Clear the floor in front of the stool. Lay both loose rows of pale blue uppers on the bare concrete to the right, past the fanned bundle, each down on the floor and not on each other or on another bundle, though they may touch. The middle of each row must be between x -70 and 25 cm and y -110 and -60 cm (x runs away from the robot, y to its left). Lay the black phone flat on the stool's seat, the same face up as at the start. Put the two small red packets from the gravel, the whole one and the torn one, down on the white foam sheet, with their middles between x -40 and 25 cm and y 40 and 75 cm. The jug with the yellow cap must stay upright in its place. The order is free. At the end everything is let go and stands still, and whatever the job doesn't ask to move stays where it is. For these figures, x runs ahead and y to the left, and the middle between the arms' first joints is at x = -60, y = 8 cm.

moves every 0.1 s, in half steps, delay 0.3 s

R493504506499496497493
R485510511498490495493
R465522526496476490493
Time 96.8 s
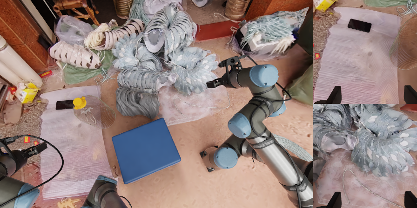C569 R573683351483588545593499537088 L361684267485588545593497536088

R449530539495464487500
R426546557492446477500
R415556568490436472500
R400566577488422467500
R396568582487418464500
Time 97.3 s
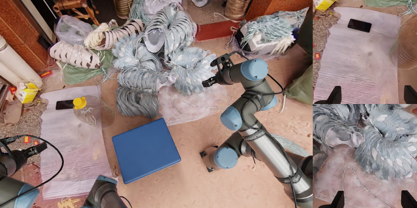C569 R566687356483590539585494552081 L361684267485588545593497536088

R391570582486412461500
R393570583486414461500
R393570583484412461500
R394570585486414461500
R396576586487418464500
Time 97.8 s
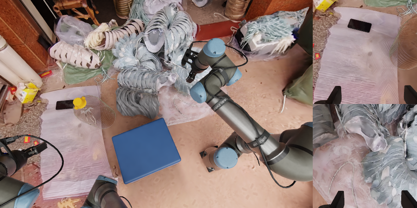C569 R544702374490597521535484592081 L361684267485588545593497536088

R399580585487426469500
R407594585489440474500
R418602585492454479500
R439602576495472487500
R451592568497484492500
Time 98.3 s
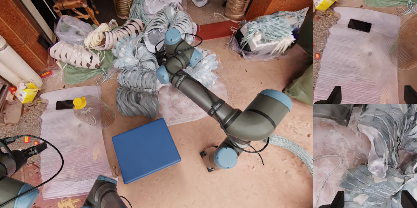C569 R520720393509599509469494595081 L361684267485588545593497536088

R470568544499494497500
R482548532
R495520513
R499508508
hold
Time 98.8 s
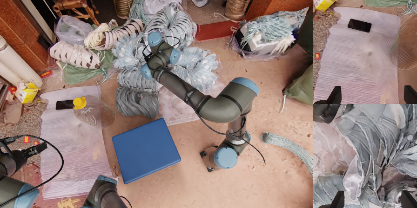C569 R508740407516598508452501588081 L361684267485588545593497536088

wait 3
R502510501
R502520501
R508550501
R512572503
R514584502
R513580501
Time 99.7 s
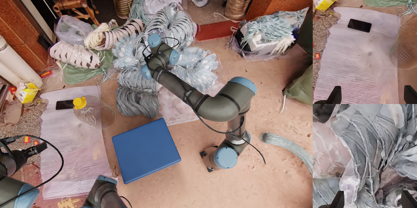C569 R508743409515598508452500588081 L361684267485588545593497536088

R511566500
R510554502
R507538503
R506534502
R504520502500498500460
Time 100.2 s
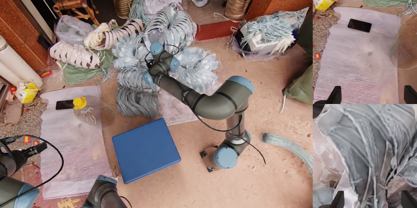C569 R511759409515598508452500588081 L361684267485588545593497536088

R502512501500498500460
R502502501500498500460
R500502500500500500460
R501502498500500500460
R501502498500500500460
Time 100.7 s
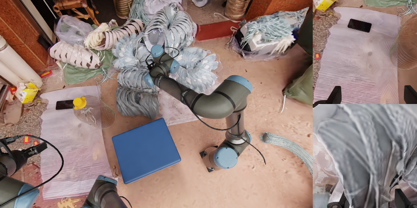C569 R512765410515599508452500587058 L361684267485588545593497536088

R501502498500500500462
R501502498500500500463
R502502496498500499463
hold
hold
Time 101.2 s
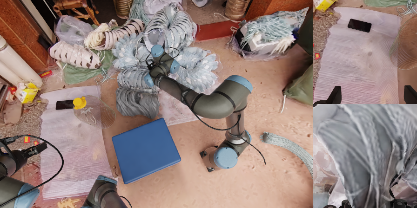C569 R512765410515599509452500587038 L361684267485588545593497536088

hold
hold
R499494497499500497490
R496488498
R492474499499500493490
R487466499499500491490
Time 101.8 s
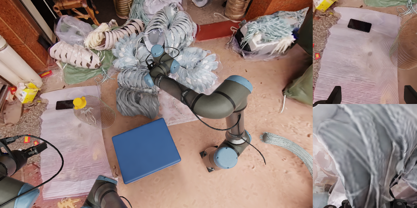C569 R512764410515599508452500588037 L361684267485588545593497536088

R481450498501500487490
R478442500502498486490
R468422499508496482490
R462408497514494478466
R457392495524488475468
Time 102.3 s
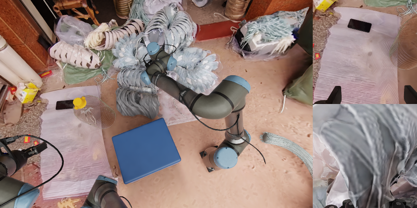C569 R510757409522597508452504588035 L361684267485588545593497536088

R454386491531482474468
R451380488540472472469
R449380487547466470490
R452388486551458472490
R452398486551454472490
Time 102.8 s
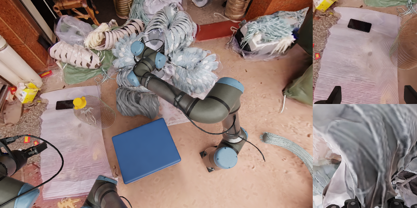C569 R501736408538589525445500583032 L361684267485588545593497536088

R454412485547450472490
R454420485545448471490
R462436488537450474490
R464446487533452475490
R467458490525456476490
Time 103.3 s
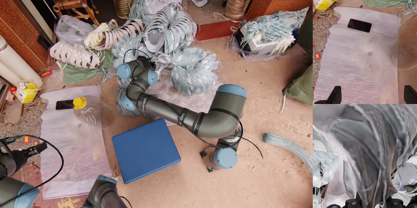C569 R490714405539562568419488557030 L361684267485588545593497536088

R467462490523456477490
R468470493518460477490
R471474492516460477490
R464478493515460474490
R461480494512458472490
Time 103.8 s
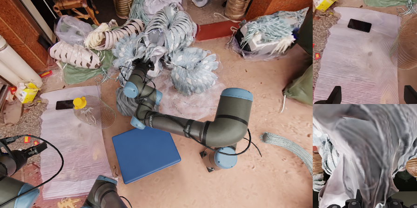C569 R482703403518538591402496521030 L361684267485588545593497536088

R445478496508460466490
R434476498506460461490
R419470500503470458490
R411468499501478457490
R419470500500492465490
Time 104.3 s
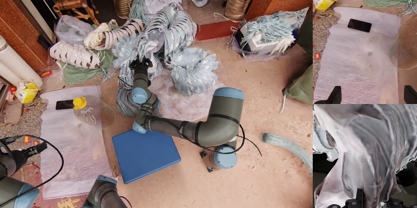C569 R473697402495527596402517490029 L361684267485588545593497536088

R429474498501496472490
R457470499502500481490
R477462499500500485490
R518438499499500493490
R545416495
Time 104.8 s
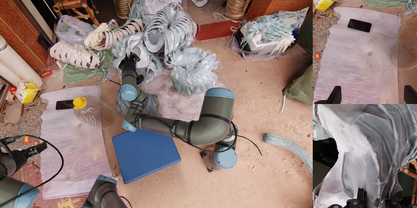C569 R456692403491529595412543479027 L361684267485588545593497536088

R567402496
R568408499
R553430499
R536452498
R515478500
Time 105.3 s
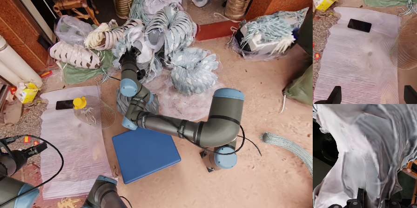C569 R462677402492530595415547478027 L361684267485588545593497536088

R508486501
R502494501
R503494499
R503494499
R501494498
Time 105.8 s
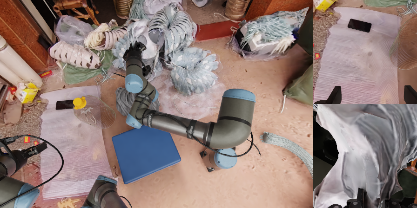C569 R467670402492530595415547478027 L361684267485588545593497536088

R500498500
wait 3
R512496498501500498490
R526492496
R562480492501496498490
R588474487501494498490
R623464483502492496490
R637460480502492496490
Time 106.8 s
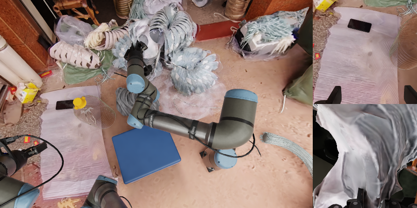C569 R470668401492530595415548478027 L361684267485588545593497536088

R650456479502492496490
R648458478502494496490
R651464477
R652468475502498496490
R653476474
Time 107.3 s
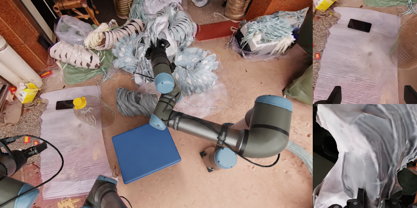C569 R499659397487529595418550474027 L361684267485588545593497536088

R651478471500502496490
R654486470499506497490
R655488468499510497490
R655496468500512500490
R653496467500514500490
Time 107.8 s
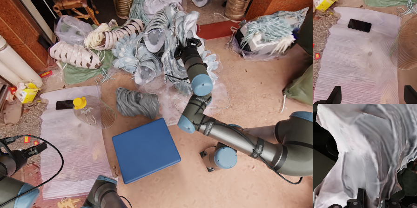C569 R533652391487528595419552474027 L361684267485588545593497536088

R654502465500514500490
R652504465499516497490
R652506465499516497490
R652506465500516500490
R655506464500516500490
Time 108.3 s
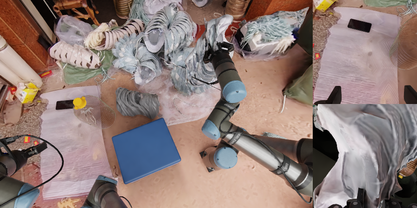C569 R569650384497528596417552482027 L361684267485588545593497536088

R653506463500516500490
R652510460498516499490
R650516455498516499490
R646522447500516500490
R644526444500516500490
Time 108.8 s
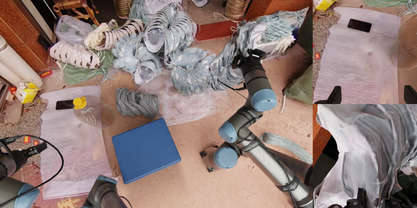C569 R603651375510528595415553493027 L361684267485588545593497536088

R642534437500514500490
R637538432500514500490
R633548428500514500490
R627552426500514500490
R623558420498512499490
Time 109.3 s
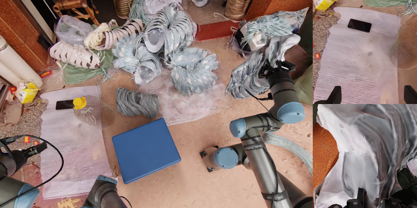C569 R637656363521528594415553503027 L361684267485588545593497536088

R619560416498510499490
R617564415498510499490
R617564415500512500490
R617564415500512500490
R617564413499512502490
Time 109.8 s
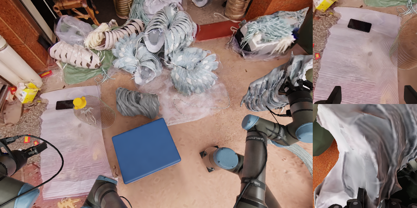C569 R665668345530528591416553512027 L361684267485588545593497536088

R612564415499510502490
R609562418499510502490
R584560436500508500490
R563558453
R536560476
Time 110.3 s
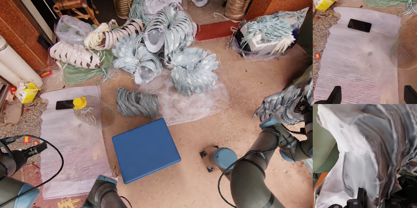C569 R691682325538529588417552519027 L361684267485588545593497536088

R530564487
R532550511493492506490
R542532529488486512490
R557524555481478520490
R563524570477474523490
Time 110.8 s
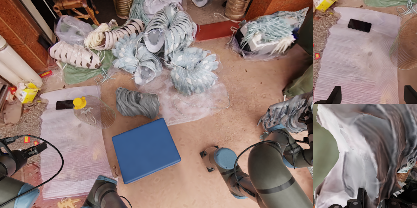C569 R703694317540528587418553521027 L361684267485588545593497536088

R564528590473468523490
R558530599473466523490
R543534608472466521490
R535534611472466519490
R520536615473466517490
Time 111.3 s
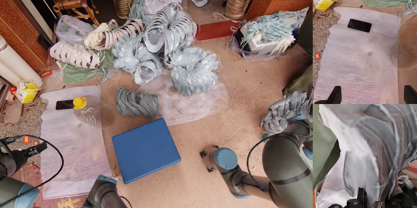C569 R716696332519545587410544497027 L361684267485588545593497536088

R516532616474466515490
R503538614475470513490
R499540615476470511490
R491550613474476511490
R489552613472478510490
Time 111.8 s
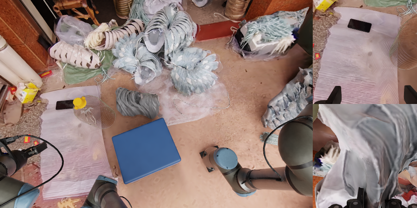C569 R722702357489563577410527465027 L361684267485588545593497536088

R487560607471484507490
R488562604472488505490
R493572599471494503490
R495576598469498502490
R500584591465502500490
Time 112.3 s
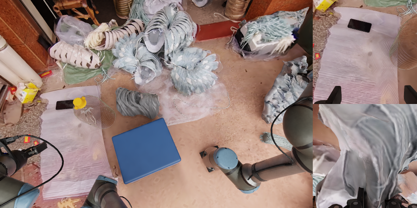C569 R721713383473577558417512446027 L361684267485588545593497536088

R502588588464506498490
R501594579463508495490
R500600576464508493490
R499600565464506493490
R500596556466504494490
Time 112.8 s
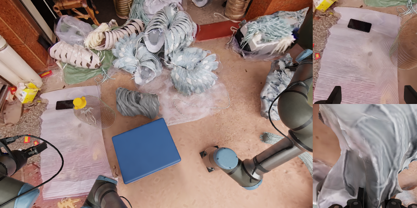C569 R721730404474589537417498445026 L361684267485588545593497536088

R500584541471504496490
R500574535475502498490
R499570528479502498490
R499570528481502498490
R498560521487502499490
